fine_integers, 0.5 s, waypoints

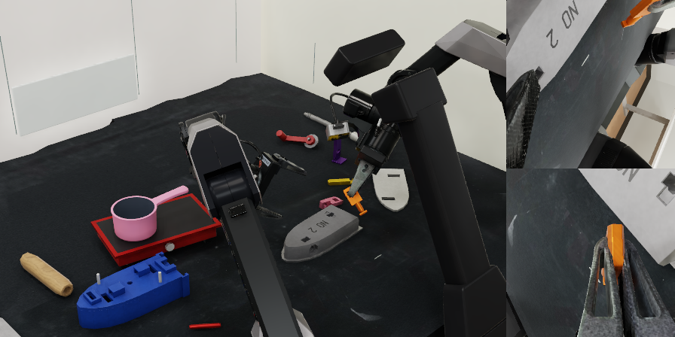R 293 -122 89, -6 75 -66, 52 -54 -66, 7. L 343 9 117, -31 -80 -51, -14 -50 86, 93. Camera -491 881 843, 64 -60 -49, -68 -73 0
29251,-12165,8947,-22061,-6545,-2132,742,34261,904,11665,20941,-3339,-2474,9278

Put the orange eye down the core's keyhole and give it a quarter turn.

30494,-11551,9848,-20203,-10063,-4500,0,34716,-206,10828,18682,-6339,-414,9400
